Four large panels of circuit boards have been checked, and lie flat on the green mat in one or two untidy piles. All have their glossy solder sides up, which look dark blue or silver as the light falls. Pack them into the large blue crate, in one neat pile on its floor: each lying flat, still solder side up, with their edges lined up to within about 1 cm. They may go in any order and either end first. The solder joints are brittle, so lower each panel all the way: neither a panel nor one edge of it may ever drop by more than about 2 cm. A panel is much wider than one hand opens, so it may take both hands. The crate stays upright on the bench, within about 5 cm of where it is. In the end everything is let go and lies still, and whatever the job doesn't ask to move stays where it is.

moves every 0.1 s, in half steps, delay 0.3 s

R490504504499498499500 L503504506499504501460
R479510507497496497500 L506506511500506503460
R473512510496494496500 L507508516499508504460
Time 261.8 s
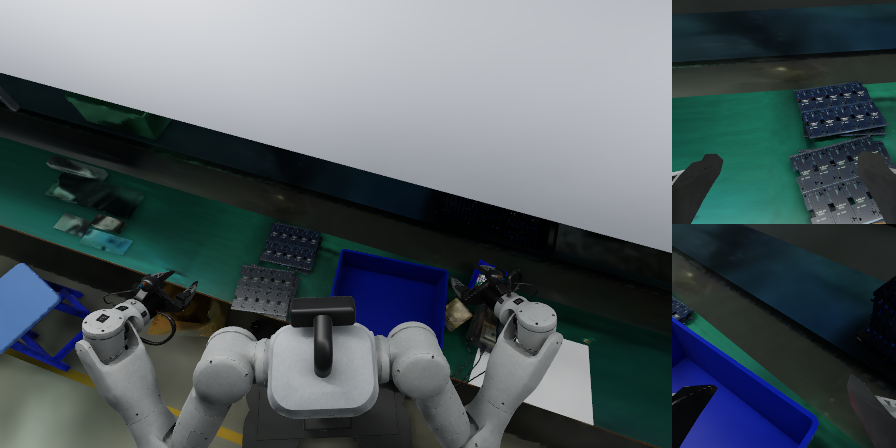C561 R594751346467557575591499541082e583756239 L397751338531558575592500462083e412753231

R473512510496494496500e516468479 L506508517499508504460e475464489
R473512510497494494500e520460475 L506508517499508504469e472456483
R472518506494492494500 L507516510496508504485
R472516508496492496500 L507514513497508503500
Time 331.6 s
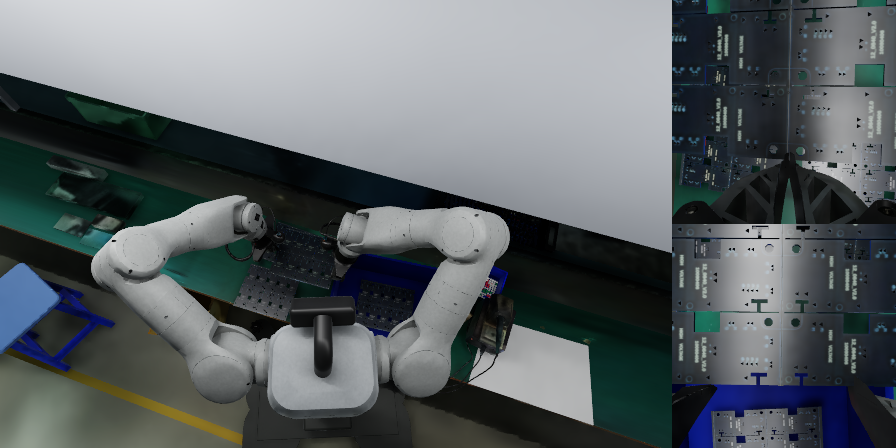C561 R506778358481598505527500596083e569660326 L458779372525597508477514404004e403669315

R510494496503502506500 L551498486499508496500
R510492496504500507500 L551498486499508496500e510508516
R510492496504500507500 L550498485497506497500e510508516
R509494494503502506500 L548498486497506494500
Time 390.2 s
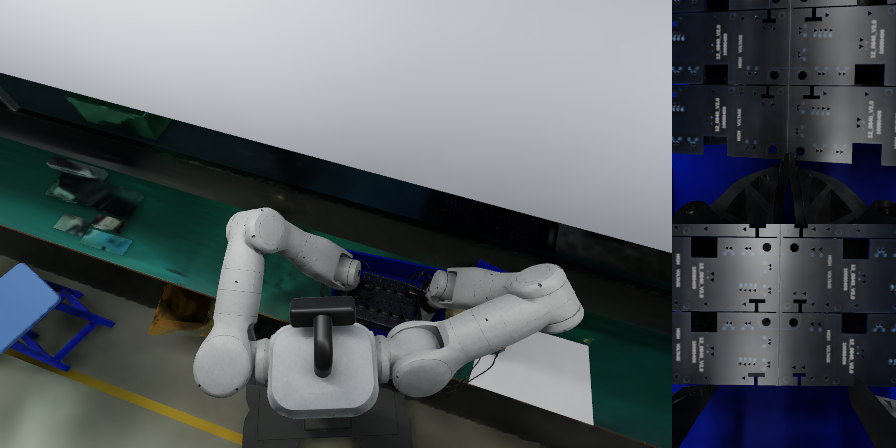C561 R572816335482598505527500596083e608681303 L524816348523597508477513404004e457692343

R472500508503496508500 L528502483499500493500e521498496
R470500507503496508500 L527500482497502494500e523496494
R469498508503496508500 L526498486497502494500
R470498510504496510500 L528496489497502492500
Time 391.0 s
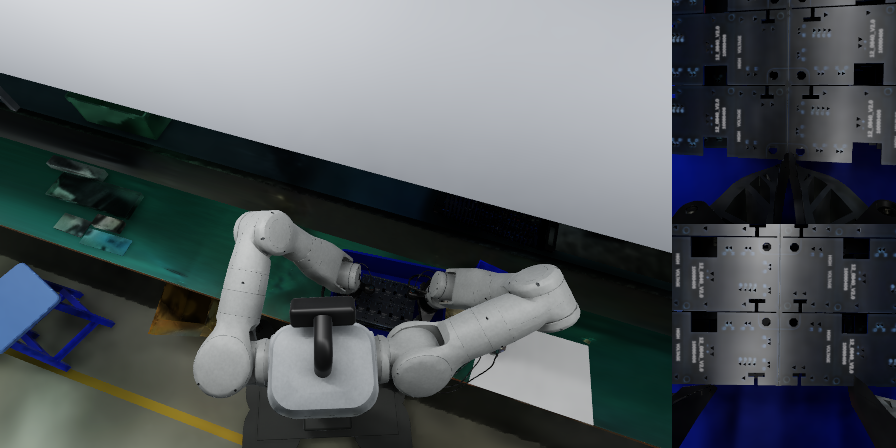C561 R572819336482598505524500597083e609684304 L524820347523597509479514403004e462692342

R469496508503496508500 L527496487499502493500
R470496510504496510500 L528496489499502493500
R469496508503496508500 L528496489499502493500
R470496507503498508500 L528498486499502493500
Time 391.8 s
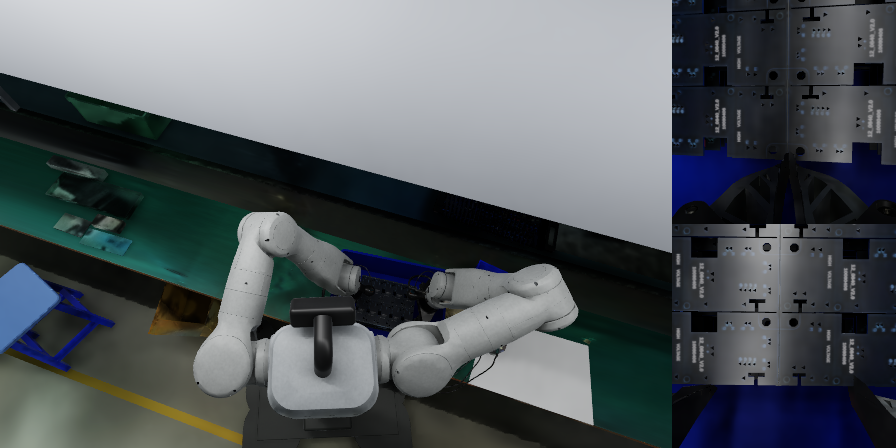C561 R573821336482598505522499598083e609686305 L524822347523597510481514403004e464693342

R467490507503498508500 L528492489496502493500
R467490507503498508500 L527492487499502493500
R466492506503498508500 L527492487499502493500
R467492504503498508500 L527492487499502493500
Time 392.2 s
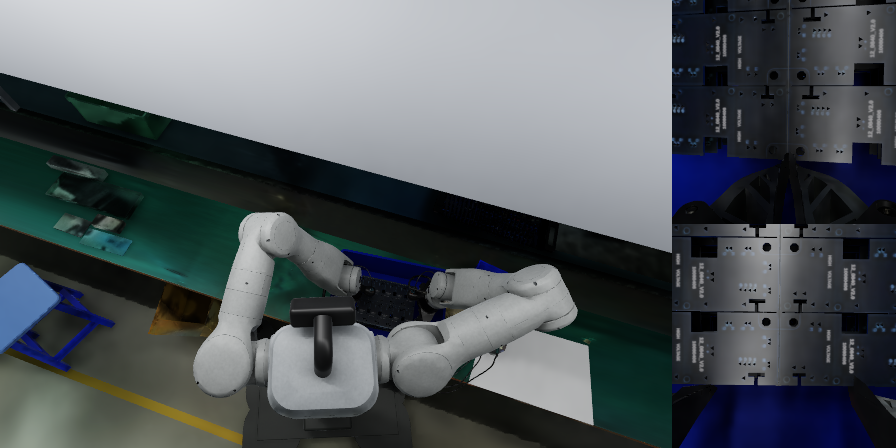C561 R573822336482598504521500598083e609687305 L524822347522597509481514403004e464693342

R467490504503498508500 L527492487497502492500
R467490504501498510500 L526492486496504493500
R467490504501498510500 L527492485497504494500e510496496
R469490506503498508500 L527492487499502493500
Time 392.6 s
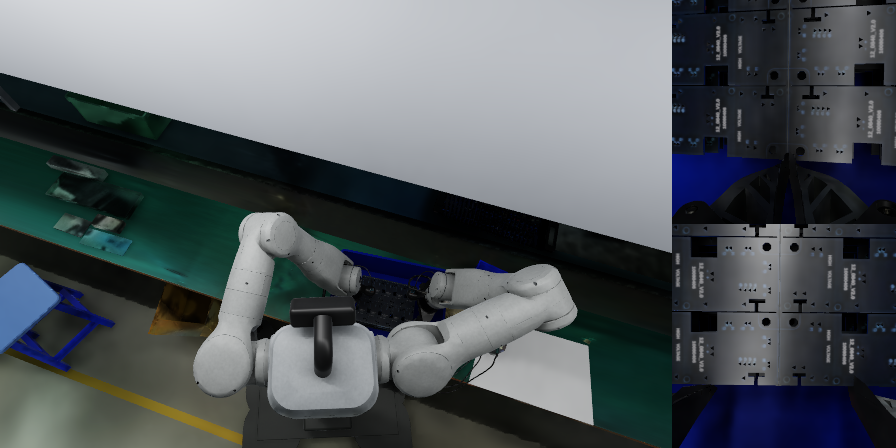C561 R573822337482598505522499598083e609687305 L524822347523597510481514403004e464693342

R467490507503498508500 L528492489499502493500
R469492506503498508500 L528490489497502492500
R469492506503498508500 L527490487497502492500
R469490506503498508500 L528490489499502493500
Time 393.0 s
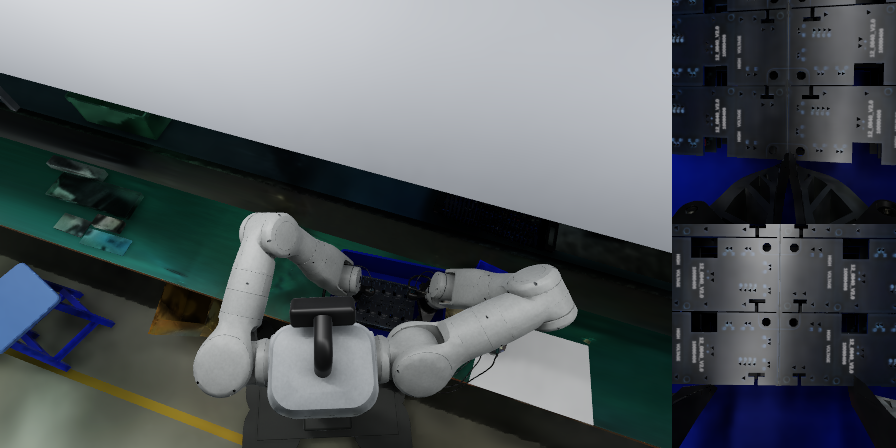C561 R573822336482598504521500598083e609687305 L524823347522597510481514403004e464693342

R469490506503498508500 L528492489499502493500
R469490506503498508500 L527492487499504493500
R467494504503496508500 L527494485499502493500
R466498503501494510500 L526496480499500493500
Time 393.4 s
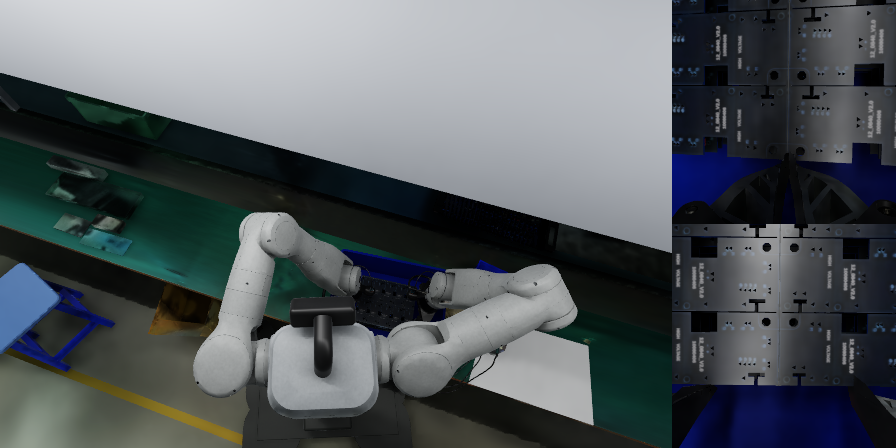C561 R573822336482598504522499598083e609687305 L524823347523597509481514403004e464693342

R476500501501496507500 L518500485497500494500
R484498501501498504500 L510500493497500497500
R489500500500500503500 L506502497499500499500
R496502499 L500504500500500500500
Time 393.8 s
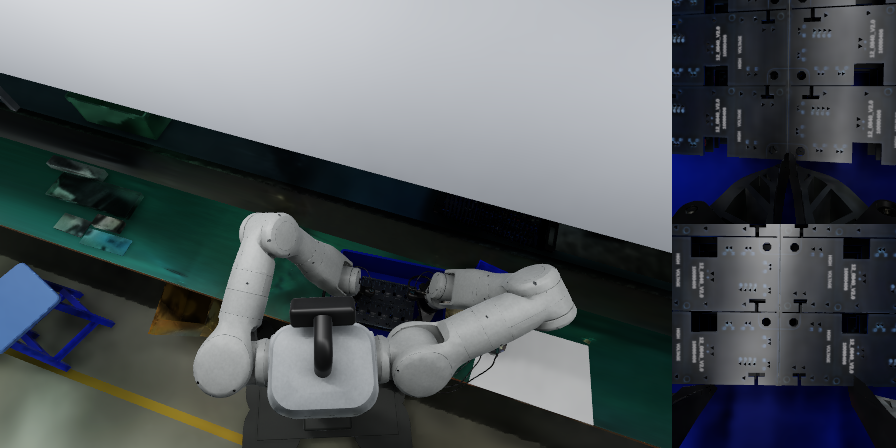C561 R573823336482598504520499598083e609687305 L524823346523597510482514403004e464693342

R501500499500500497500 L494504500500502506500
R508498497497500492500 L489502500501504510500
R506488497497500494500 L492490500501502507500
R499478499 L496478501
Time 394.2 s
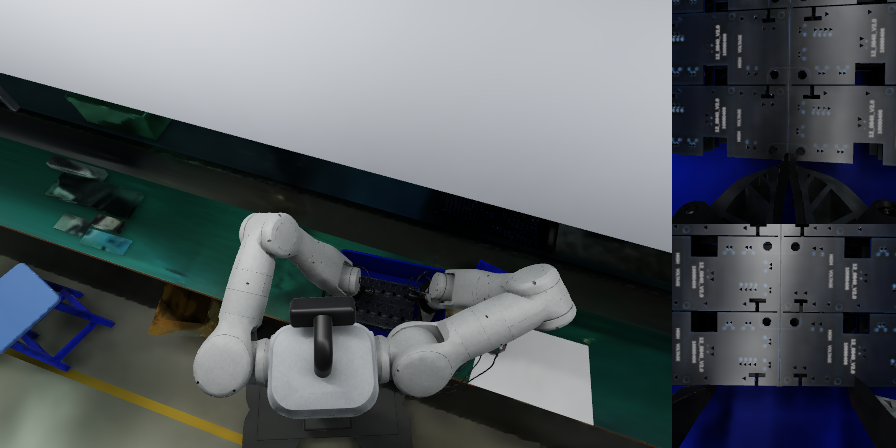C561 R573823336482598505520499598083e609687306 L524823346522597510482514403004e465693342

R494462491500508500500 L501460507500510500540
R492450483501518501500 L503448517500518500540
R490432479501524501500 L507428530503524500540
R492420475500528500500 L510416533503528500540
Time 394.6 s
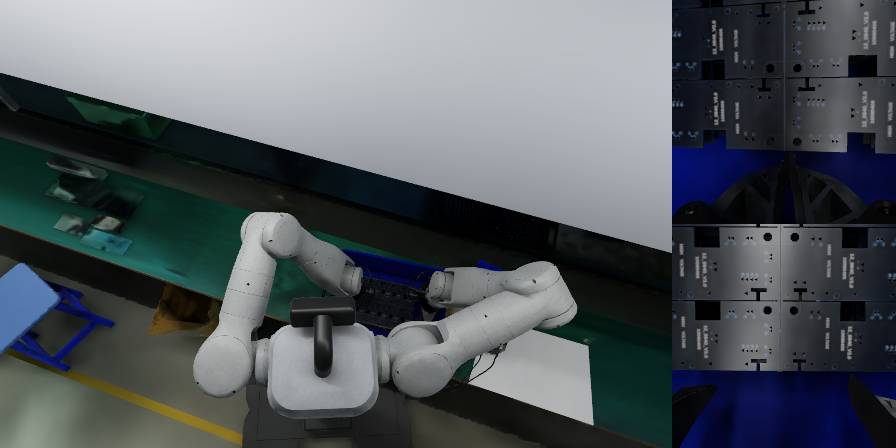C561 R574820336485599504522500598083e608684305 L523821346519598509479513403011e465690341

R490412479501524499500e471420439 L510406533503526500534e465444484
R489412480501522499500e465422433 L508404531503522500518e458450486
R490408487501516501500 L510404521500514497505
R494408491501508501500 L508404517503508497500
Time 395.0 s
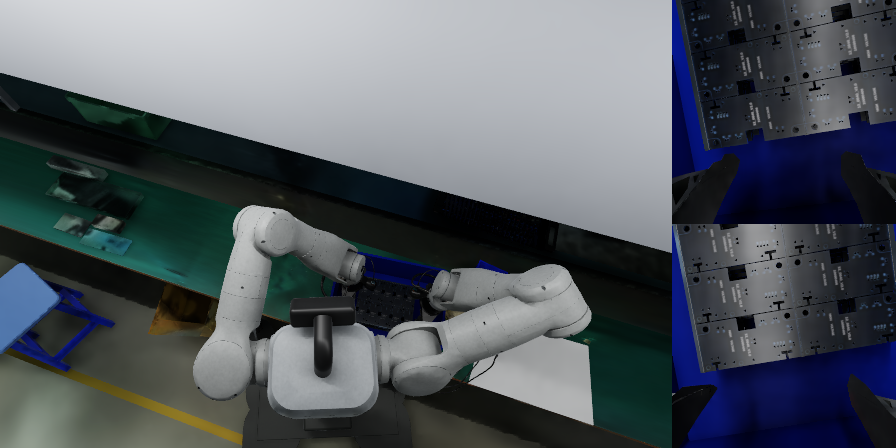C561 R573806331486599506539500592083e604670297 L524807350520598505462512409070e463679338

R496446499 L504440510
R496484501 L503476506
R494500497
R497500497
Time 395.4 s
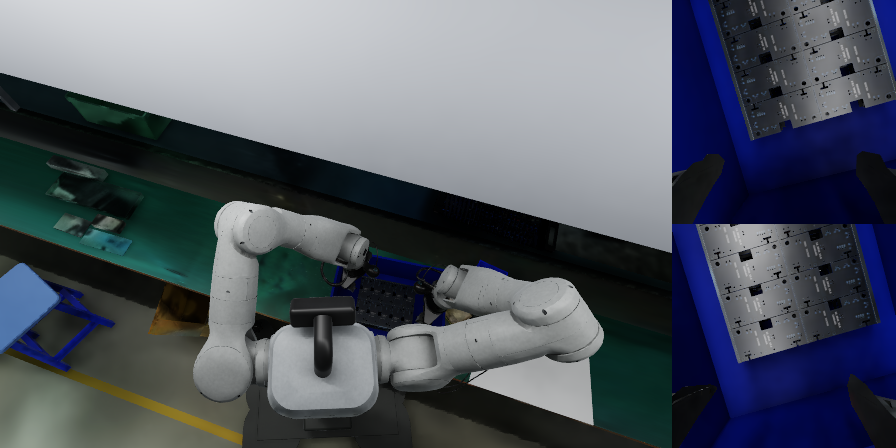C561 R572789329487599508548499588083e595656285 L525790353521598504453513412081e457670334

R497500497
R496500499
R496500499
hold
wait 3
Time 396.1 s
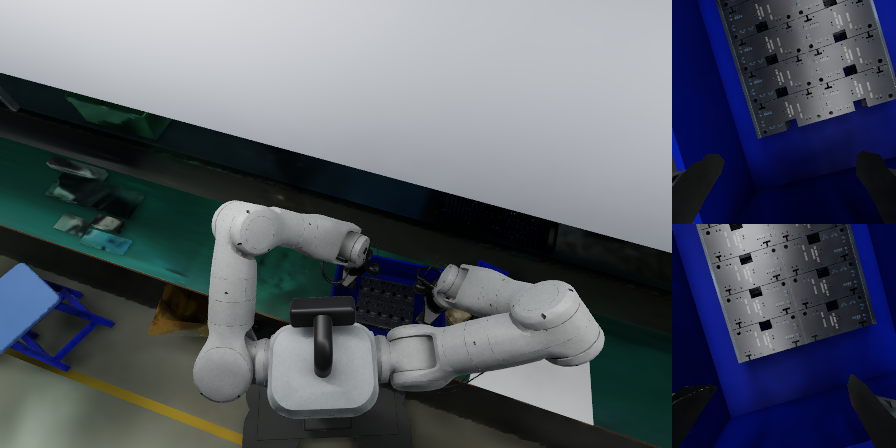C561 R572788329487599508548499588083e594655284 L525788354521598504453514413081e456669333

hold
hold
hold
hold
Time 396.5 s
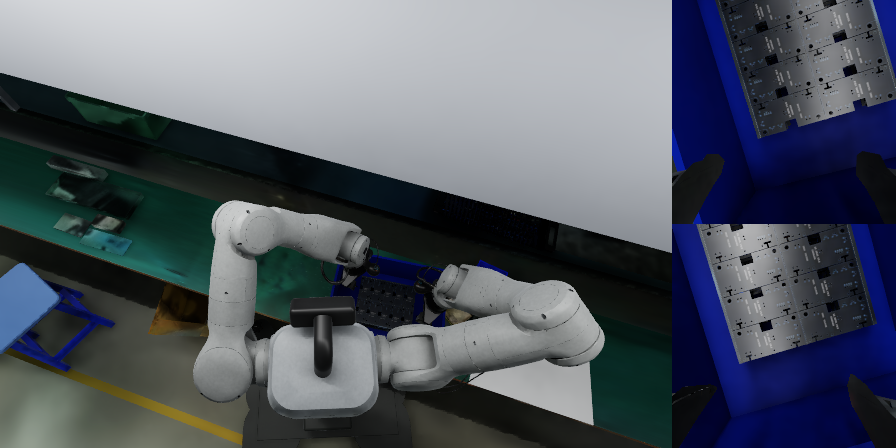C561 R571788329486599508548499588083e594655284 L525788354521598504453514413081e456669333

hold
hold
hold
hold
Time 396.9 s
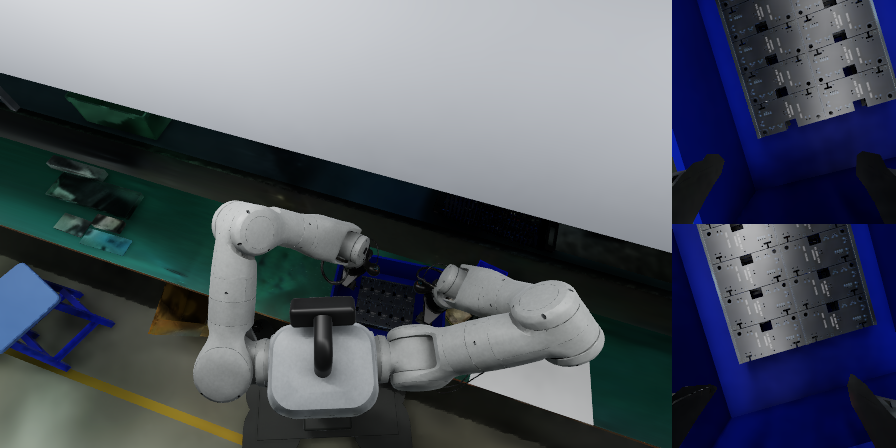C561 R571788329486599508548499588083e594655284 L525788354521598504453514413081e456669333

hold
hold
hold
hold
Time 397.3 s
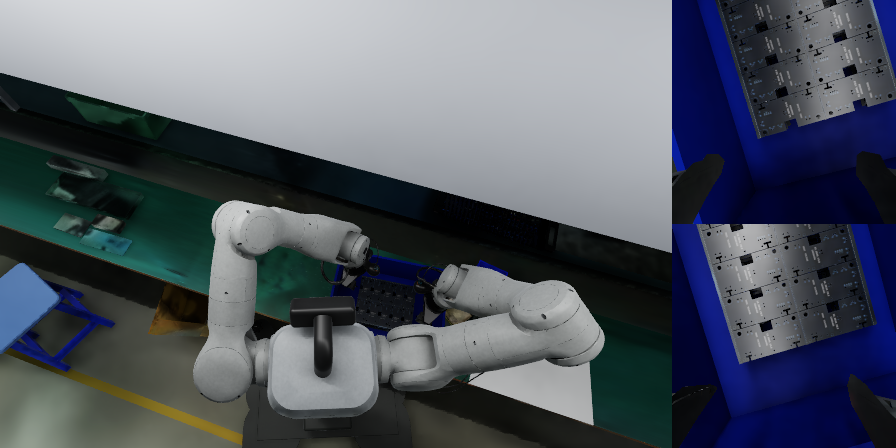C561 R571788329486599508548499588083e594655284 L525788354521598504453514413081e456669333

done
